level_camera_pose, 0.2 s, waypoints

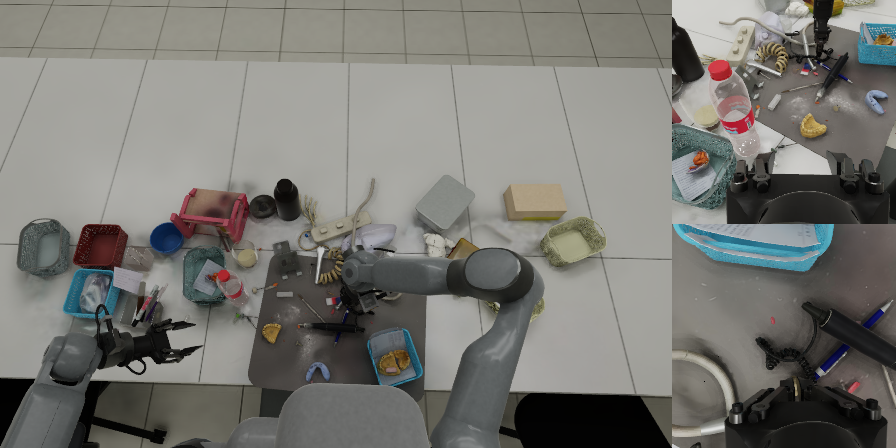R 54 1289 343, -1 100 0, -91 0 -42, 7. L -359 1114 215, 63 71 31, 44 0 -90, 59. Camera 1303, 0 90 43, 100 0 0
R513822336499600500409500458007 L410779304563571531544500410059

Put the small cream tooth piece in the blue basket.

R514822336500600500409500458000 L410779304563571531544500410060
